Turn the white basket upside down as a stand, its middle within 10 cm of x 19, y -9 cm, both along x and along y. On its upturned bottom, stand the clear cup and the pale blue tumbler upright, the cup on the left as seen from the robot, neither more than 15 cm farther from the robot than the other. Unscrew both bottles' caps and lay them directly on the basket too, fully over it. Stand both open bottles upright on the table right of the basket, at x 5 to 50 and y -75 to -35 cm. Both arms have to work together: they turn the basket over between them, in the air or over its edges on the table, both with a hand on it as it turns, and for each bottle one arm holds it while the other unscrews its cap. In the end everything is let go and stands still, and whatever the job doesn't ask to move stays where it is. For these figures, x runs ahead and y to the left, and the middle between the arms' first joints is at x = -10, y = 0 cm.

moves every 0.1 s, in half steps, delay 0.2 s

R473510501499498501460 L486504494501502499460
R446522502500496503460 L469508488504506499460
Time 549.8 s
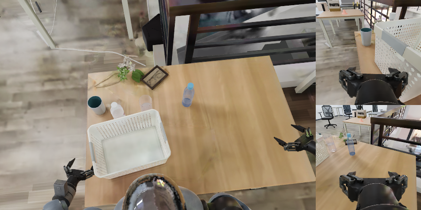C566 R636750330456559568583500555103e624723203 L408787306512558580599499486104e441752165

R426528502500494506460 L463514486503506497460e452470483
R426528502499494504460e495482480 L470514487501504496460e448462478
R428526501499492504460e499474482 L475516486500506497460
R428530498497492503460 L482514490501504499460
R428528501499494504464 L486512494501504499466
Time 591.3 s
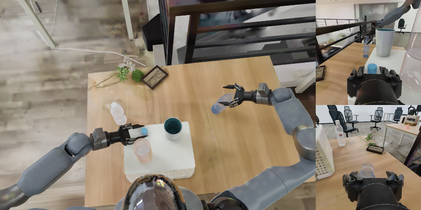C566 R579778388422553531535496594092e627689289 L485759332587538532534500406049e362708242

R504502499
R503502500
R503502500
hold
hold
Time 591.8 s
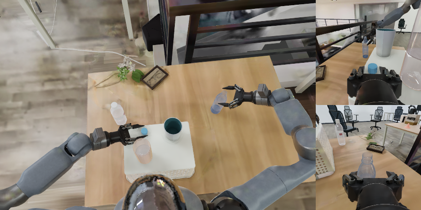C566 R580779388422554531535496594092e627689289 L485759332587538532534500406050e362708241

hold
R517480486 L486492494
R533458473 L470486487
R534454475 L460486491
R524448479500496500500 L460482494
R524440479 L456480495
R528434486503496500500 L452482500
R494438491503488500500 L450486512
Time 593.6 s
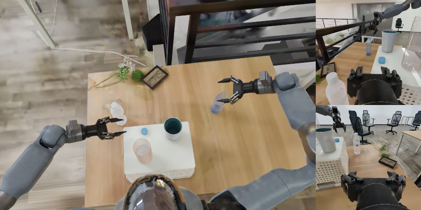C566 R567753380416553513513496599098e627681286 L460753337588539528531500405059e361703234

R425508495499488501500 L477494522
R425510495499488501500 L477494522500502500500
R425512495499488501500 L479494521
R427512494499488501500 L479494521
R427514494499488501500 L480496520501502501500
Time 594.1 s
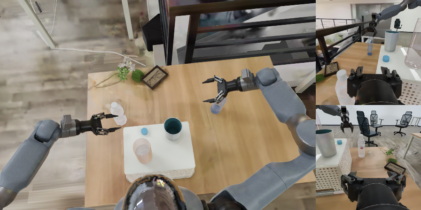C566 R549755380415553504503497600098e622680294 L454752342588539527529500404059e361704237

R427514494499488501500 L480496520e503518514
R429514494499488501500e474512534 L480494522e503518514
R428512495499488501500e473514532 L480500520
R428514495499490501500 L481502518499502499500
R429512497500490500500 L481498518
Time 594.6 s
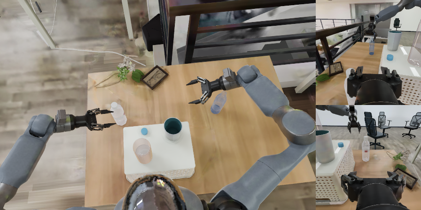C566 R530758379414551495493498600098e615681303 L448751346588539526528500404059e361706240

R431512495500490500500 L480496522
R428512495499488501500 L481496521503502500500
R431514495499488501500 L483498520
R432514497500490500500 L481498521
R431512498500490503500 L480498522500502500500
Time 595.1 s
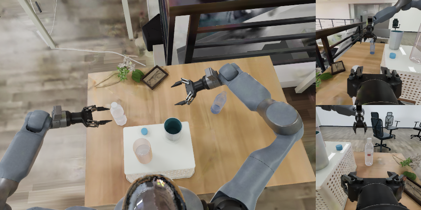C566 R512762378415551486483499599098e605683312 L443751350589539524526500404059e362708243

R429512497500488503500 L481498521
R432514497500488500500 L480498522
R431512498500490500500 L479498521500502500500
R431512498499490501500 L481498521
R431516495499490501500 L483500522
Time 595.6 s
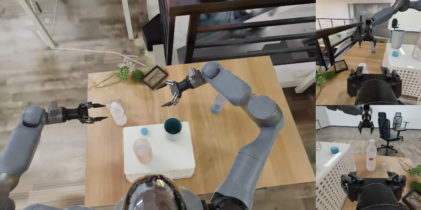C566 R495765377416550478474499597098e593687321 L438752354589539523525499403059e363710248

R432516497500490500500 L483502520501502501500
R434514495500490500500 L486500520
R432516494499492501500 L489500520
R434520492499492501500e449536517 L493502518501502499500
R439520492500492500500 L496504516
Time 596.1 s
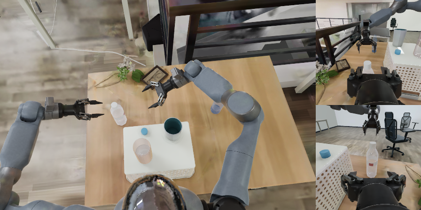C566 R477769375418550470465499594098e579692327 L433753359589540521523500403059e364711253

R460510497 L498502513
R470510496 L503502509
R473514496500500500500 L508502506
R470516487 L510502504
R476512490499498499500 L508502506
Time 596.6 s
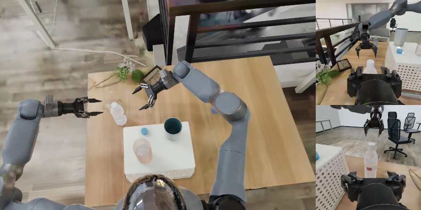C566 R465773374419549467462499592098e570697330 L432754361590539521523500403059e365712256

R482508493 L508504506
R484506496 L507504504
R487506496 L506502503e500490508
R487506496 L507502501e500488508
R486506494499498501500 L506500503
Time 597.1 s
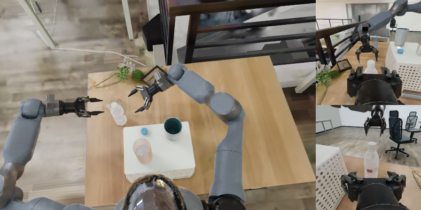C566 R460775372420550466461500592098e566698330 L433754362590539521523500403059e366713257

R486506494 L503500503
R490504496
R496500499 L503498503
R496498499 L504498501
R497498497 L504498501
